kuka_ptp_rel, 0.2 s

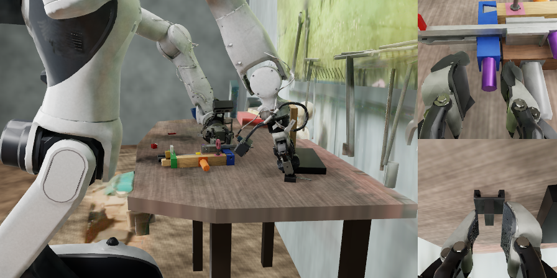R joints 23 -95 -86 -72 -69 -17 -11, 524 -201 28, 25 -9 -96, 32 95 0, 23. L joints 16 -62 45 -61 37 -20 55, 383 58 32, 8 -96 -26, -100 -8 -2, 28. Camera 214 -1083 336, 10 97 -24, 99 -11 0

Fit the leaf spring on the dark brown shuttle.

R: PTP_REL {A1 -0.76, A2 -0.01, A3 -0.08, A4 0.69, A5 0.00, A6 0.02, A7 -0.07}
R: GRIP(14.8)
L: PTP_REL {A1 0.68, A2 -0.52, A3 0.00, A4 1.08, A5 -0.03, A6 0.04, A7 0.33}
L: GRIP(20.0)
